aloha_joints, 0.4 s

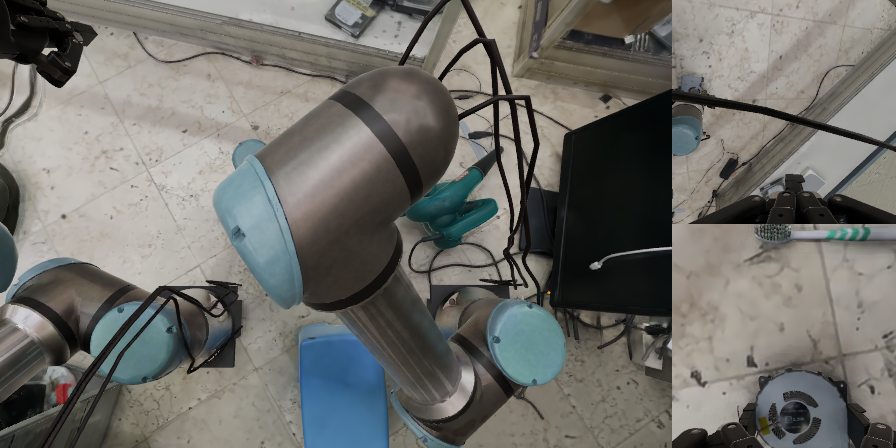R joints 130 -44 118 -164 -90 -71, 312 149 17, 0 0 -100, -94 -35 0, 73. L joints 66 -130 119 -109 -86 -325, 366 287 586, 49 -14 -86, 75 57 34, 0. Camera 82 -4 956, 17 0 -99, 0 -100 0
[1.157, -2.265, 2.077, -1.906, -1.497, -5.681, 0.00, 2.265, -0.764, 2.060, -2.868, -1.565, -1.237, 0.84]

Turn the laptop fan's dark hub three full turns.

[1.105, -2.317, 2.220, -2.111, -1.640, -5.742, 0.00, 1.950, -1.076, 2.184, -2.548, -1.131, -1.489, 0.38]
